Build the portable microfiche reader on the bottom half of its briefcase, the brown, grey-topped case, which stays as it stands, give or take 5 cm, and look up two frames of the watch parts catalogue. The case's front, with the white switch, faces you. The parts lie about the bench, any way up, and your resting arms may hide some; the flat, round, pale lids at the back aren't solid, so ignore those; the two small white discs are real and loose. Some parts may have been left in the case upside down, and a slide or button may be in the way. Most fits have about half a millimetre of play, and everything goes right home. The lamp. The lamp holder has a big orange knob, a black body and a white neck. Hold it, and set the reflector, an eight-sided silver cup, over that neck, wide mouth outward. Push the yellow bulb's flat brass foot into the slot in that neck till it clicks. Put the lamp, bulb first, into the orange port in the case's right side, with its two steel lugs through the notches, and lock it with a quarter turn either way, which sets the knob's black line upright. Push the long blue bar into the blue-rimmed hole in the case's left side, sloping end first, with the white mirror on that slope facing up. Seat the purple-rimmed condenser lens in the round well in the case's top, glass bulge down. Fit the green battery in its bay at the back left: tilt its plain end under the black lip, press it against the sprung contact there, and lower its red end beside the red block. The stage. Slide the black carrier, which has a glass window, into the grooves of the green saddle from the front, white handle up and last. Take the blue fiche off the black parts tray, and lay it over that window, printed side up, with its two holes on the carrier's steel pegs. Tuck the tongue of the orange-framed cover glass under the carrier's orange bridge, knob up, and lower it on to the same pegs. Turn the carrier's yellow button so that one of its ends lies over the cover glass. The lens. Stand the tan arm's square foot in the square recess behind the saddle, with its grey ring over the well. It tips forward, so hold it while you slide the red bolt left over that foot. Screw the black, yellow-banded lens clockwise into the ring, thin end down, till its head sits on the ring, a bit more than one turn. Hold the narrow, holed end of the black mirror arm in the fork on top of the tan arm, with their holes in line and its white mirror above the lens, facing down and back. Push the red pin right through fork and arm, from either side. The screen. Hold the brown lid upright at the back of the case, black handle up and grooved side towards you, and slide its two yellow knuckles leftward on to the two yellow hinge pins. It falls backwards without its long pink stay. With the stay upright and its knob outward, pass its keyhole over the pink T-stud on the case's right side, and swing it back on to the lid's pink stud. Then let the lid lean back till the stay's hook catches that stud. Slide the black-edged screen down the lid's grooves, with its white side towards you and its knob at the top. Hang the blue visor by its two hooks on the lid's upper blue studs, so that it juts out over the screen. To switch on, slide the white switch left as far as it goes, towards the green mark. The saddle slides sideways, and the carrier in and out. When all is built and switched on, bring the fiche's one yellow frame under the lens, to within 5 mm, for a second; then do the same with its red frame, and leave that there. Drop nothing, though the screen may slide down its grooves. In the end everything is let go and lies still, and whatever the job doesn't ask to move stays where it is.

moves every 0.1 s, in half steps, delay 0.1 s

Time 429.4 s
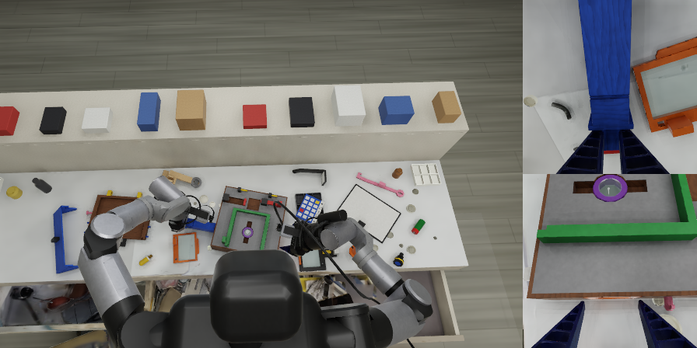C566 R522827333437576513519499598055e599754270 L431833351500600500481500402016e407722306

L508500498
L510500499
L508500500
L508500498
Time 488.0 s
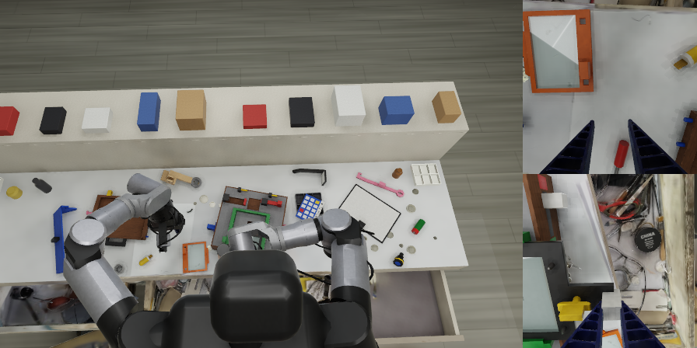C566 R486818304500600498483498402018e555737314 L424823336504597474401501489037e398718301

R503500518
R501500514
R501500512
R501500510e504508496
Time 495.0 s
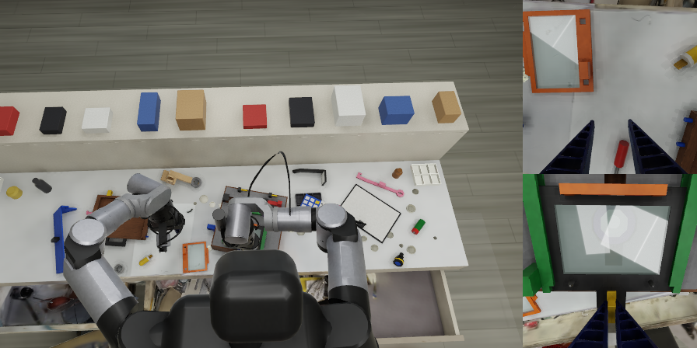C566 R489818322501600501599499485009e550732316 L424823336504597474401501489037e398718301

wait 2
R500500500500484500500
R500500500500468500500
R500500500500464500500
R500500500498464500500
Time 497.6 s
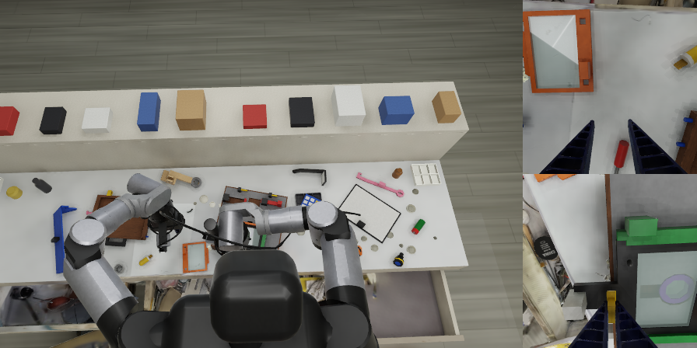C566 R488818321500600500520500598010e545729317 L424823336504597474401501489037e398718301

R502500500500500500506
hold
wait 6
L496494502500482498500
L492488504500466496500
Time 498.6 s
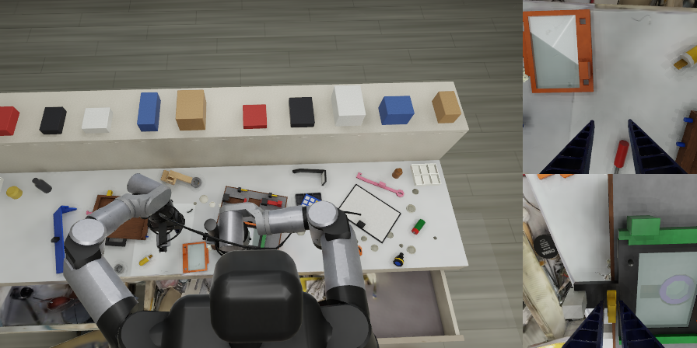C566 R488818321500600500519500598017e545729317 L424823336504596474401501486037e398718301

L488486505500462494500
L490486505500462494500
L488486505500462496500
L490484505500462494500
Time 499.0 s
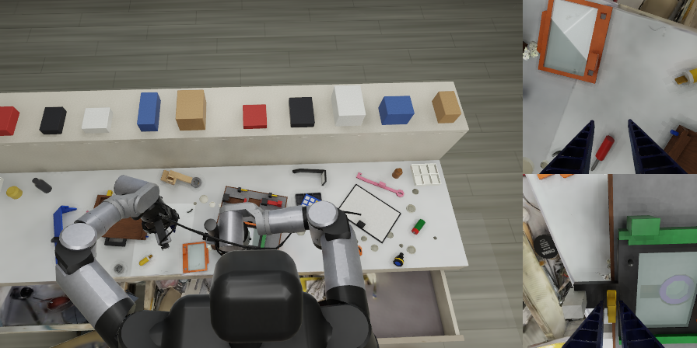C566 R488818321500600500519500598017e545729317 L422820336513596476407504463037e394717298

L490484505500462494500
L490486505502462494500
L492486504502462494500
L490486503500462494500
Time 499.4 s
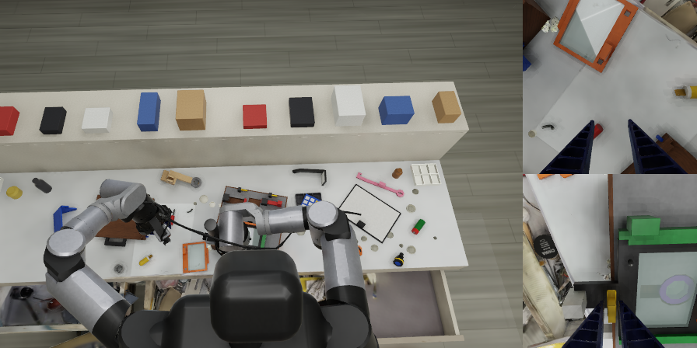C566 R488818321500600500519500598017e545729317 L419817338524595483424508435037e389714293

L490486505500462494500
L490486505500462494500
L490486503500462494500
L490486503500462494500
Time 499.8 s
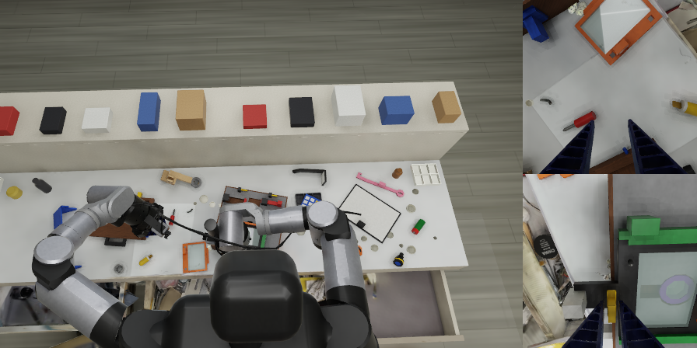C566 R488818321500600500519500598017e545729317 L417814338531594490443510418037e385712289

L492486504500462494500
L492484504500464496500
L490484503500464496500
L490486503500462494500
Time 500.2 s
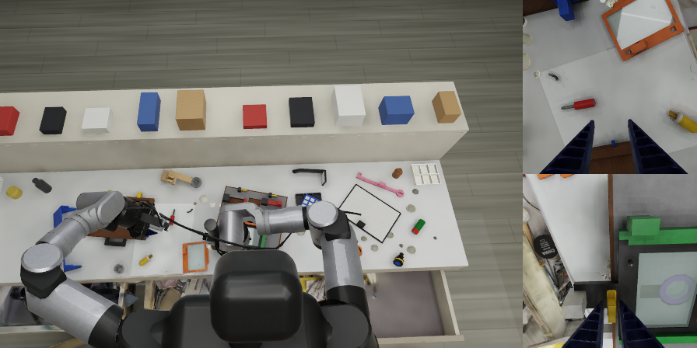C566 R488818321500600500519500598017e545729317 L415810340537593501473512405037e381708283

L488488499500462494500
L488488499500464494500
L490488501498464494500
L490488501498462494500
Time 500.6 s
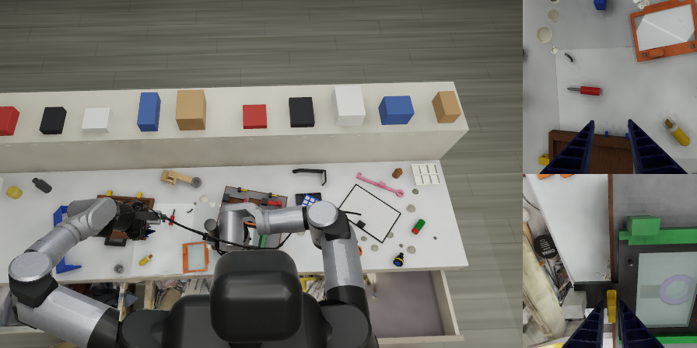C566 R488818321500600500519500598017e545729317 L412807341539591513501513401037e379705277

L490488501500462496500
L488488499500462496500
L490486501500464494500
L490486503500464494500
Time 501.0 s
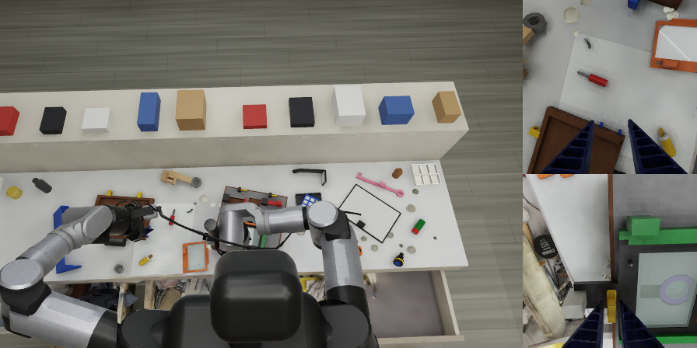C566 R488818321500600500519500598017e545729317 L410805342537590524530512406037e377701272

L490486503500464496500
L490484503500464496500
L492484504502464494500
L490486503502464494500
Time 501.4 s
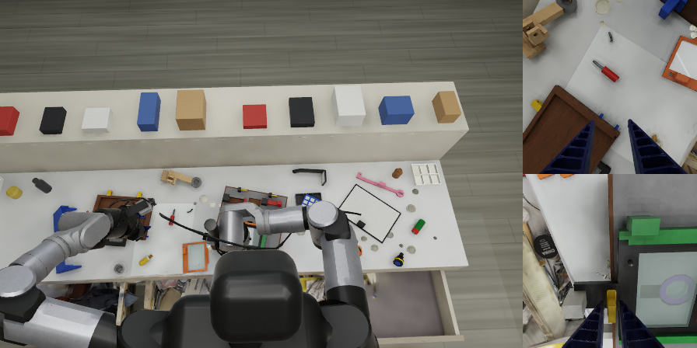C566 R488818321500600500519500598017e545729317 L407802343532589534556511418037e376697268

L490486501500464494500
L492484504500464494500
L492486504500464494500
L492486502500464494500
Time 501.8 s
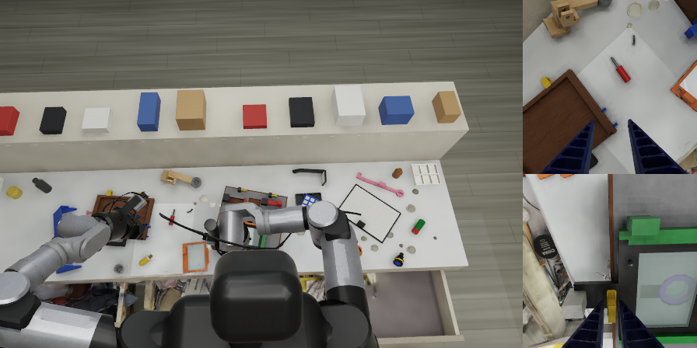C566 R488818321500600500519500598017e545729317 L404799344525587542578508438037e375694265

L490486501500462496500
L492484504500464496500
L492486502500466494500
L490484503500464494500
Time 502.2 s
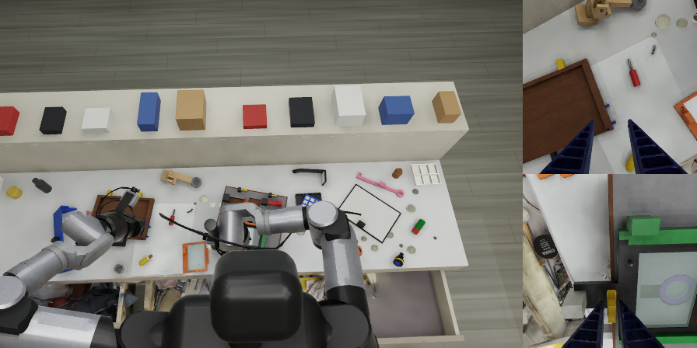C566 R488818321500600500519500598017e545729317 L402796344516587547591505459037e375693263

L490484505500464496500
L492482508502464496500
L492482506502464494500
L492482504500464494500
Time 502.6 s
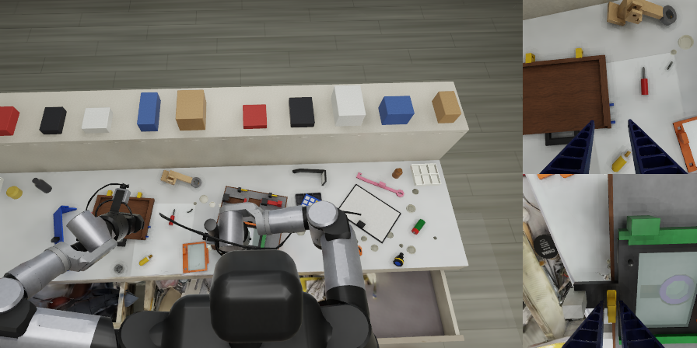C566 R488818321500600500519500598017e545729317 L399793345504586551600501490037e375692262

L496488504500480498500
L502494504
hold
hold
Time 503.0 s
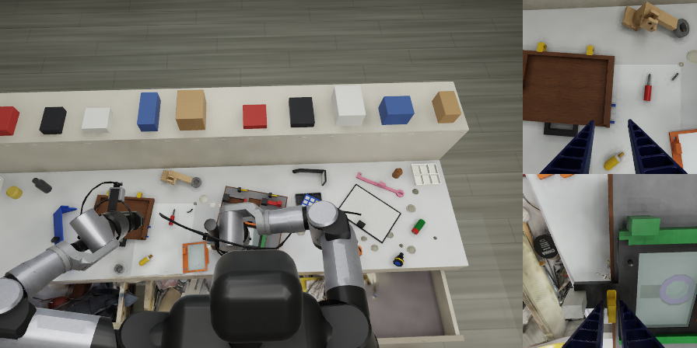C566 R488818321500600500519500598017e545728317 L397791345499586551600500503037e375691262

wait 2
R502474502500504500500
R506448504500506500500
R519452515502518500500
R533470522500532500500
R541488524500536500500
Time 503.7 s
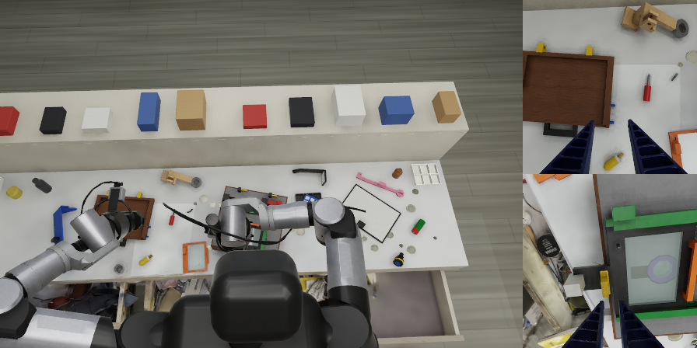C566 R491810323500600501529499596017e549725318 L398791345499586551600500502037e375691262

R541498524500536500500
R543502522500536500500
R541500522500538502500
R541500522500536502540e540512492
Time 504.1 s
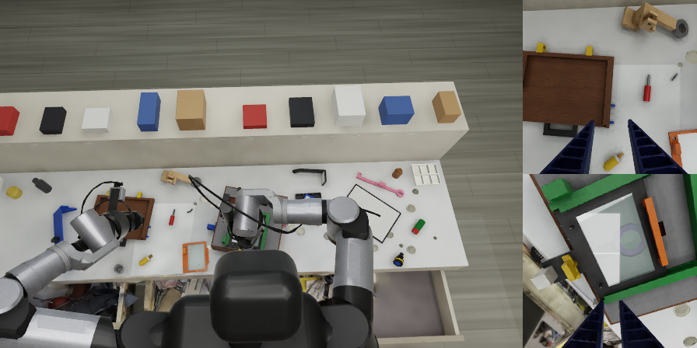C566 R500809329501600501555499584017e557724318 L398791345499586551600500502037e375691262

R541500522500536500540e539514490
R541500522500536500540
R541500524500536500540
R543502524500538500540
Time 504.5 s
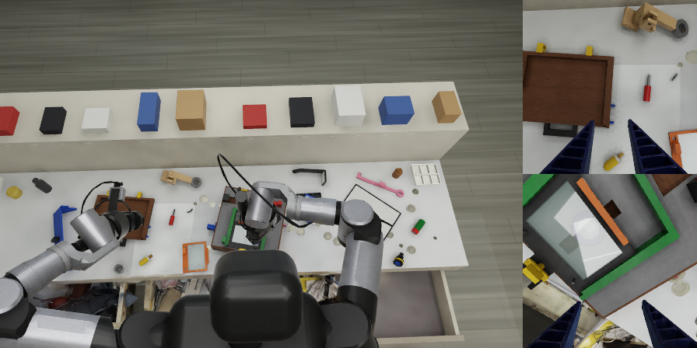C566 R509809333501600501575499566070e565725317 L398791345499586551600500502037e375691262

R541502524500538500524
R543500524500536500509
R541500524500536502500
R543500524500538502500
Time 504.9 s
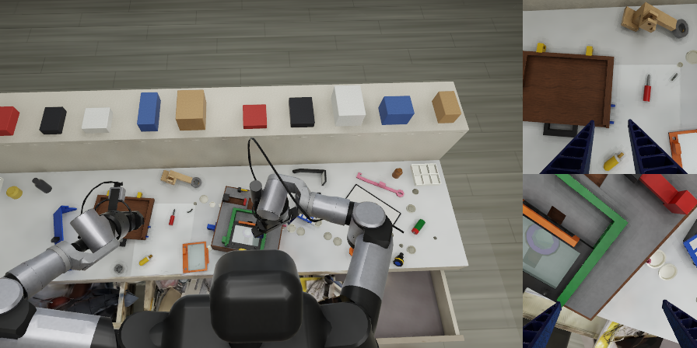C566 R518809338501600501590499543102e571725315 L398791345499586551600500502037e375691262

R543502522500538500500
R541502524500538500500
R541500522500536500500
R543500524500536500500
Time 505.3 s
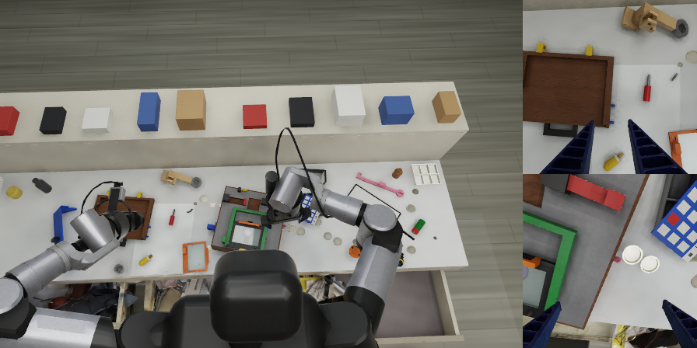C566 R526809343501600501599499517102e577725313 L398791345499586551600500502037e375691262

R543500524500538502500e521512487
R543502524500538502500e521512487
R545502525498538500500
R543500524500538500500
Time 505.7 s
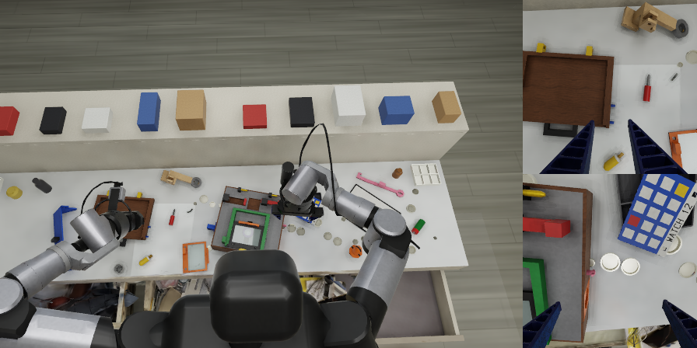C566 R535809348500600500599500490102e582725310 L398791345499586551600500502037e375691262

R543500524500538500500
R541512522500534500500
R537520522500532500500
R529518514500524500500
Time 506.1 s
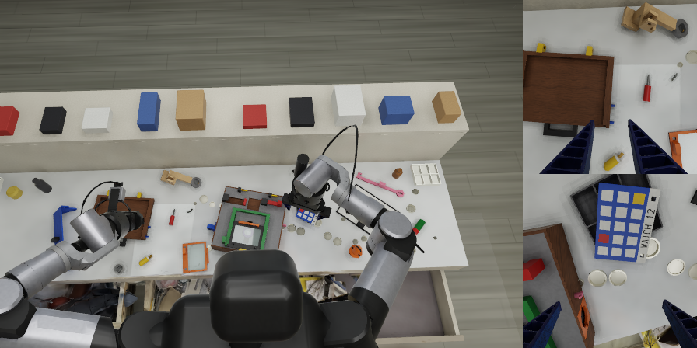C566 R543810353500600500593500464102e585725309 L398791345499586551600500502037e375691262

R516520507500512500500
R506522502
R502522500
R502520500
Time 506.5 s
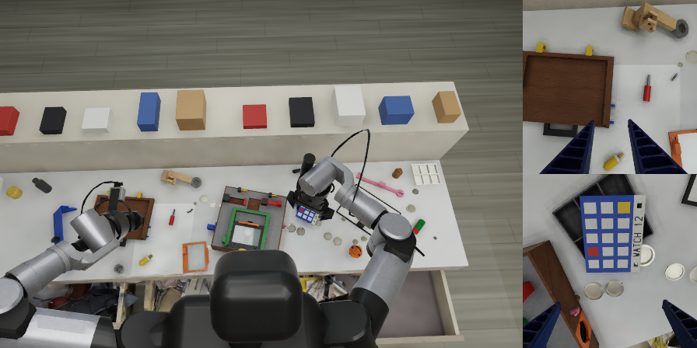C566 R546814355500600500590500456102e585727308 L398791345499586551600500502037e375691262

R504518500
R504516500500502500500
R504516500
R502516500
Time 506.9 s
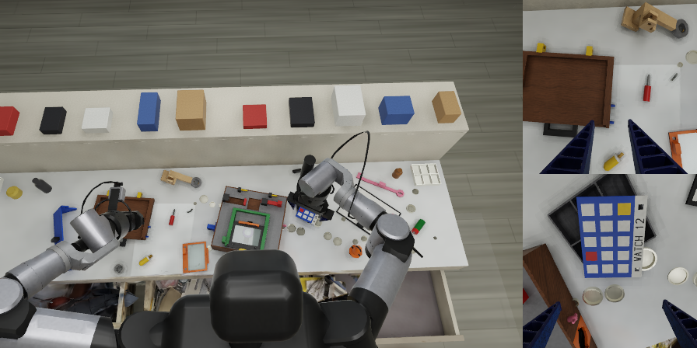C566 R547817355500600501590500456102e584728308 L398791345499586551600500502037e375691262

R502512500
R502506500
hold
hold
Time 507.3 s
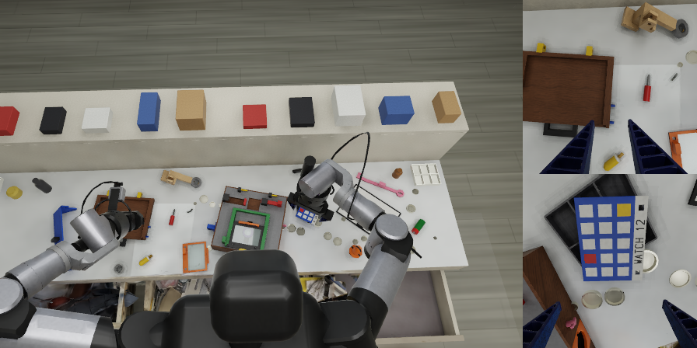C566 R547819355500600500590500455102e584729308 L398791345499586551600500502037e375691262

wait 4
R500506500
R500512500
R502514500500502498500
R502514500
R500514500
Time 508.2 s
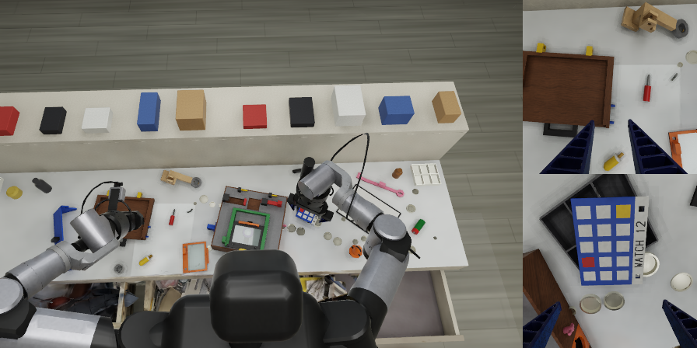C566 R547821355501600501589500455102e583730308 L398791345499586551600500502037e375691262

R502514500
R502510500
R502510500
R500512500
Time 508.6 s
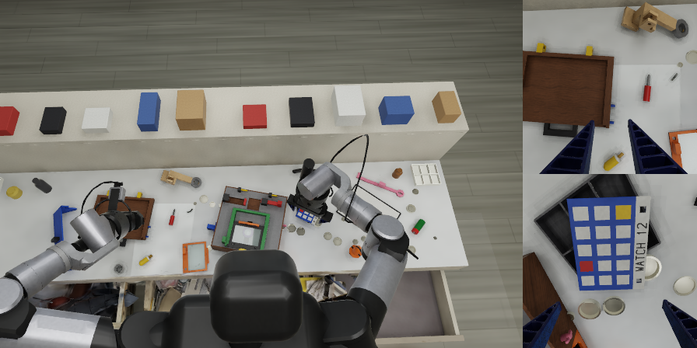C566 R547824355501600501589500455102e582732308 L398791345499586551600500502037e375691262

R500512500
R500512500
R502514500500498498500
R502510498
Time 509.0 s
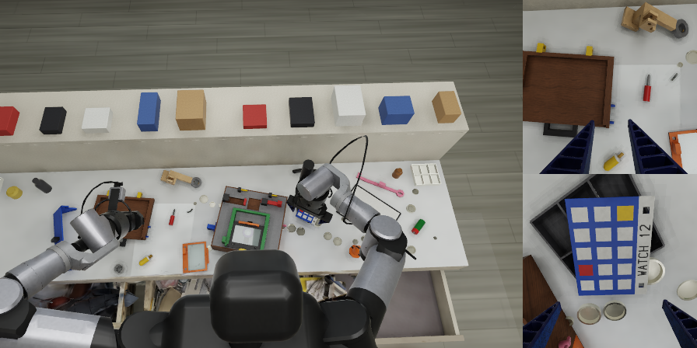C566 R547826355501600501589499455102e581733308 L398791345499586551600500502037e375691262

R500510500
R500512500
R502514498
R502512500
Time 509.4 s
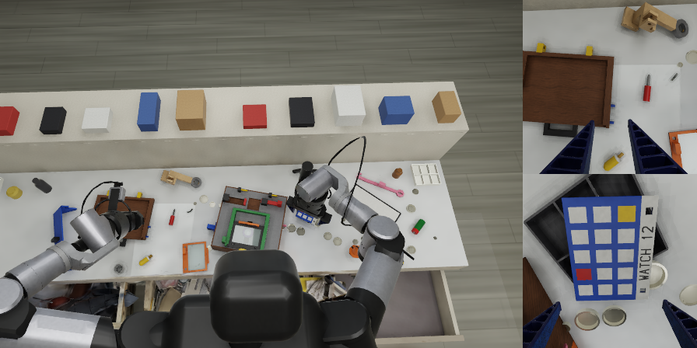C566 R547829355502600501590499456102e580734308 L398791345499586551600500502037e375691262

R500512500
R500514500
R502514500
R502510500
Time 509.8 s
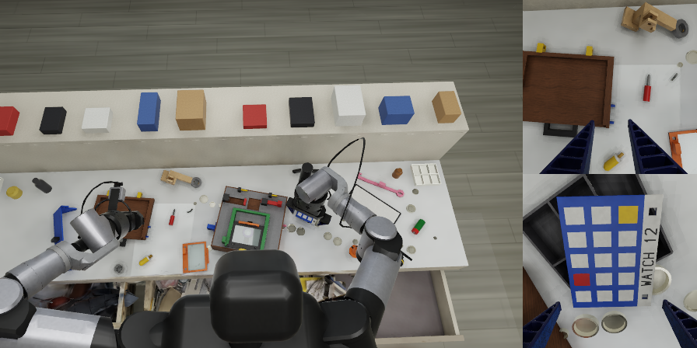C566 R547831355502600501590499456102e579735308 L398791345499586551600500502037e375691262

R500504500
hold
hold
hold
R500500500500500500460
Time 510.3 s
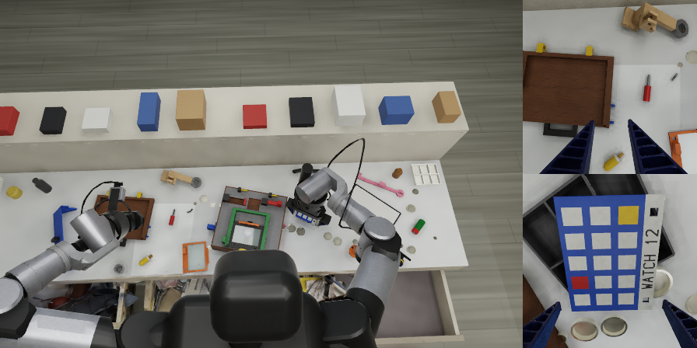C566 R548832355502600501590499456102e579736308 L398791345499586551600500502037e375691262

R500500500500500500460
R500500500500500500460
R500500500500500500460
R500500500500500500460
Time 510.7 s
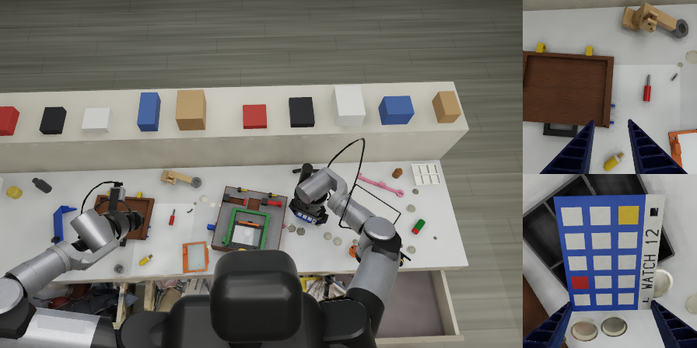C566 R548832355502600501590499456079e579736308 L398791345499586551600500502037e375691262

R500500500500500500460
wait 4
R500476500
R498452500500502500490
R480430499500510502490
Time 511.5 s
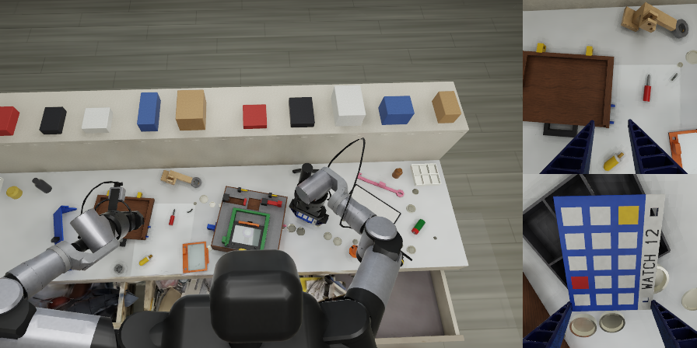C566 R548831355502600500590498456079e579735308 L398791345499586551600500502037e375691262

R464422494500516502490
R447426489502524500490
R435434484502532500490
R429452482500532502490
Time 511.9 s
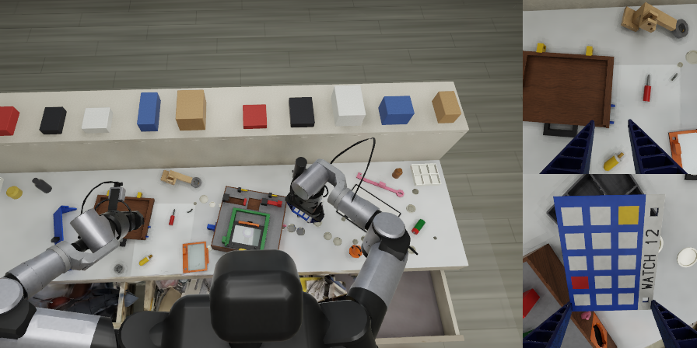C566 R540815353503600500580498441079e582729309 L398791345499586551600500502037e375691262

R431466482500530502490
R459482488500518502490e486510503
R459490490502518500490e484516503
R445496483500532500490
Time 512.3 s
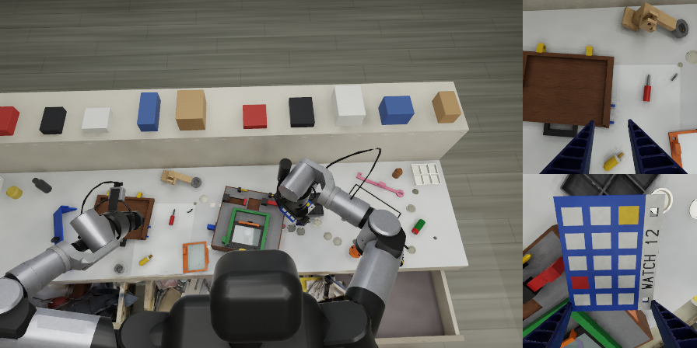C566 R529809350502600500567498426079e578729311 L398791345499586551600500502037e375691262

R427496478500532502490
R433496484502532502490
R431496482500532502490
R433498480500534500490
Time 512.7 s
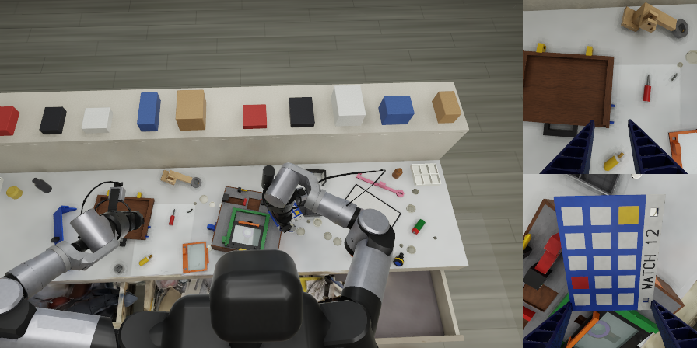C566 R516809346501600499546499411079e571732313 L398791345499586551600500502037e375691262

R433498482502534500490
R435498480500534500490
R433498480500534500490
R435498482500534500490
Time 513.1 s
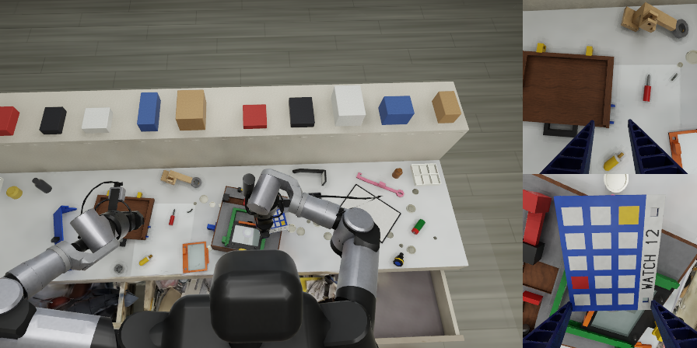C566 R502809342501600499520499402079e562734314 L398791345499586551600500502037e375691262

R435498482500532500490
R439498483500532500490
R463500490500520500490
R470504492500516500490
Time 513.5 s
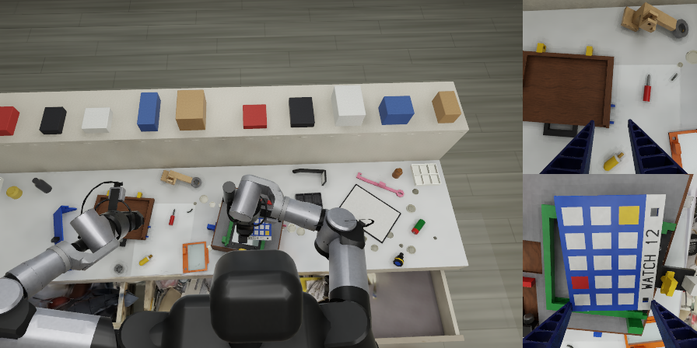C566 R489809338501600499497499400079e552736314 L398791345499586551600500502037e375691262

R466508492502520500490
R463508488500516500490
R476506493500512500490e480490503
R490512497500506500490e492488506
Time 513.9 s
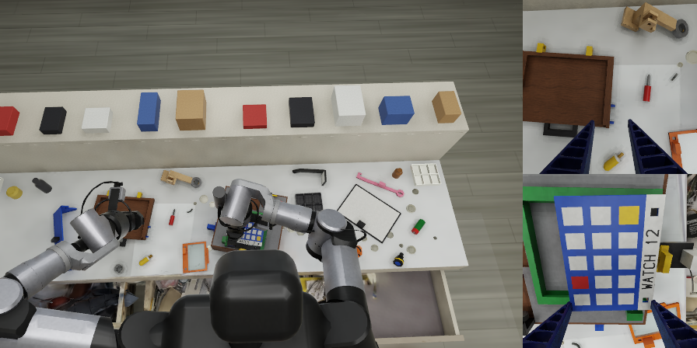C566 R482810336501600499484499401079e547737314 L398791345499586551600500502037e375691262

R498516500
R500516500500502498490
R496514500
R498514500
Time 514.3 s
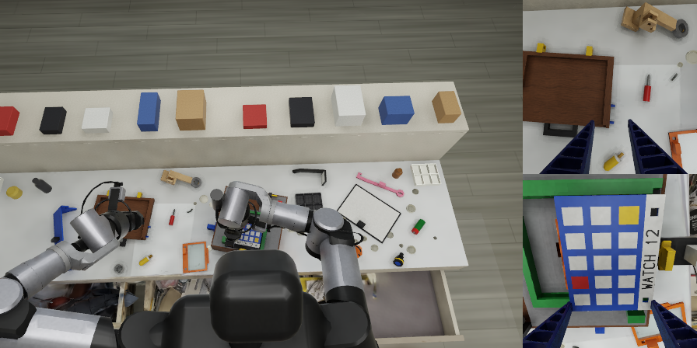C566 R481813336501600499482500402079e546736314 L398791345499586551600500502037e375691262

R500514498500502500490
R498514498
R498510498
R500504500
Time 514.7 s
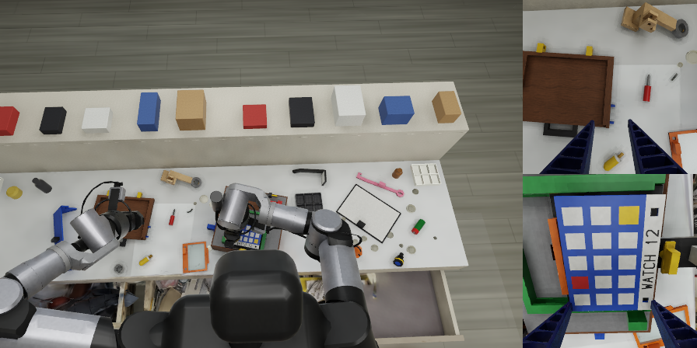C566 R481816336501600499481500402079e545737313 L398791345499586551600500502037e375691262

hold
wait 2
R498506498
R496510498
R498510498
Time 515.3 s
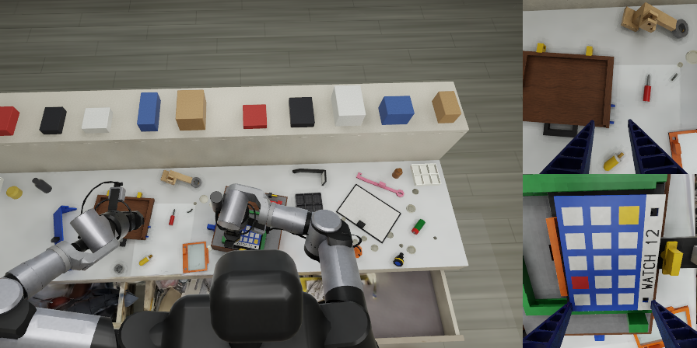C566 R480817336501600499481500402079e545738313 L398791345499586551600500502037e375691262

R500508500
R500508500
R500506498
R500506500
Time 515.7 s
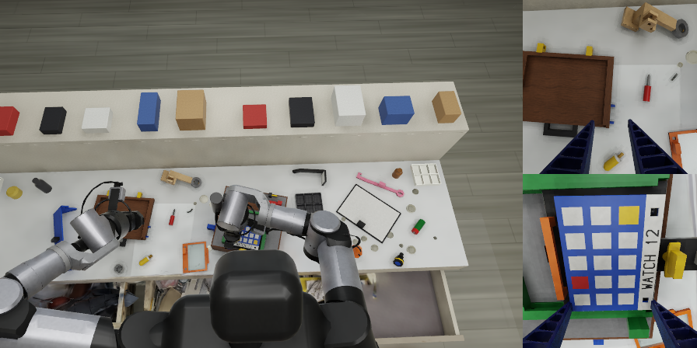C566 R480818336501600499481500402079e544739313 L398791345499586551600500502037e375691262

R500506500
R500506500e502492504
R500506498e502490504
R500506500
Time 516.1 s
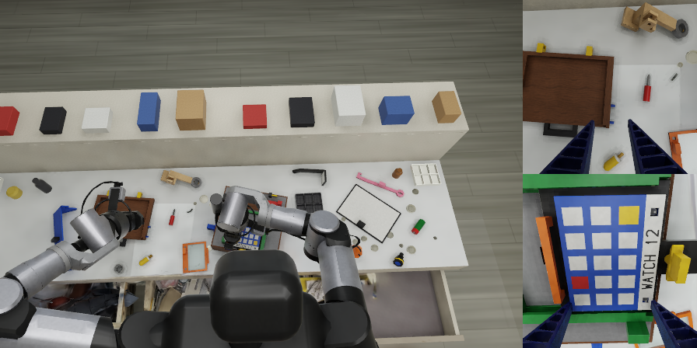C566 R480820335501600499482500402079e544738313 L398791345499586551600500502037e375691262

R500506500
hold
R500500500
hold
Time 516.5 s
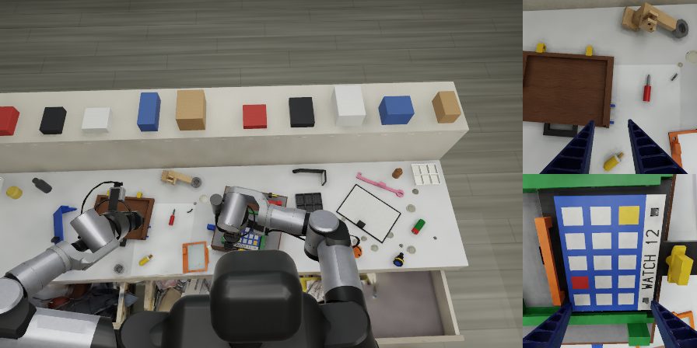C566 R480820335501600500481500402079e544738313 L398791345499586551600500502037e375691262

hold
hold
R500500500500500500514
R500500500500500500506
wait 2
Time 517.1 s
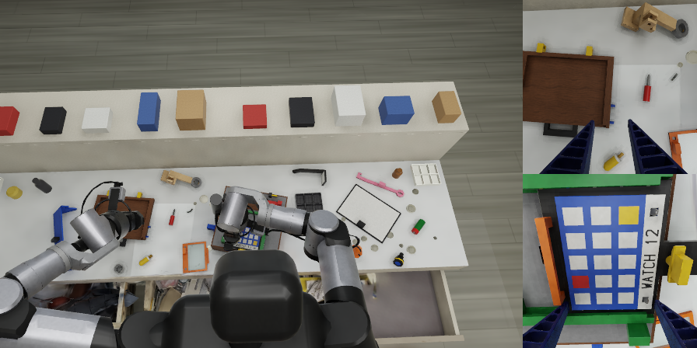C566 R480820335501600500481500402086e544738313 L398791345499586551600500502037e375691262

hold
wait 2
R500476500
R500452500
R522442503502496498500
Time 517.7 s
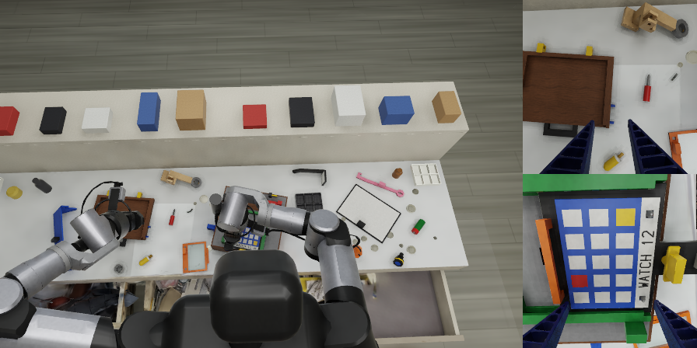C566 R480818335502600499481499402085e545737314 L398791345499586551600500502037e375691262

R546446503504490494500
R562470501504488492500
R562490501502488492500
R570502498502488492500
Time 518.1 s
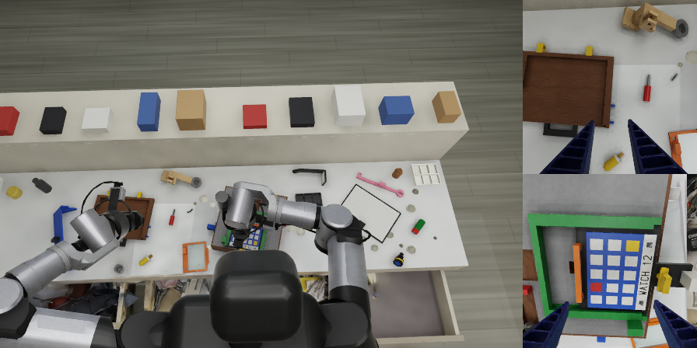C566 R490810336506600502488502401085e552732316 L398791345499586551600500502037e375691262

R540502498502492496500
R542502498502492494500
R556500501502490492500
R572502502503490490500
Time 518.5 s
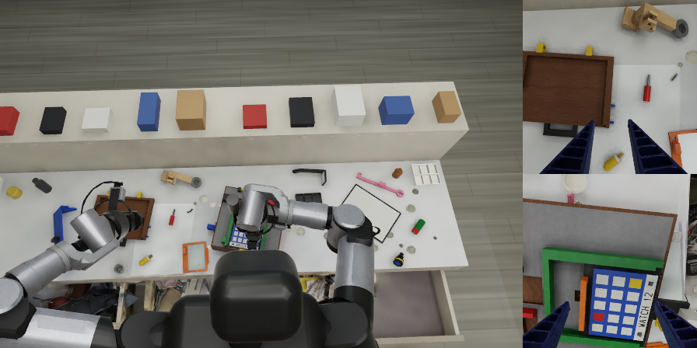C566 R502810335511599504495504400085e560732315 L398791345499586551600500502037e375691262

R540500500502492496500
R542502500502492494500
R558502501504488492500
R574502502505488490500
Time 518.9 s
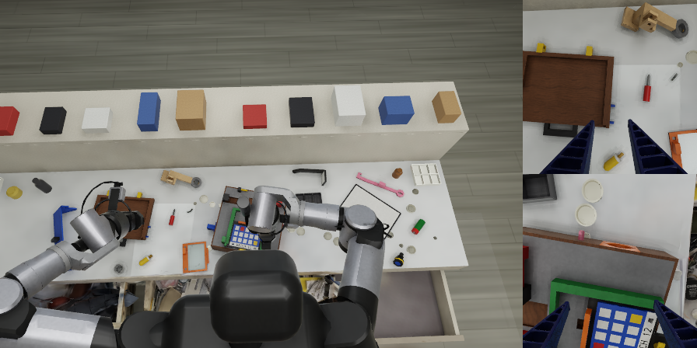C566 R513811336516599506502506400085e567730314 L398791345499586551600500502037e375691262

R540500498502494496500
R540500500502494496464
R558502501502488492464e537480492
R572504502503488490477e543478488
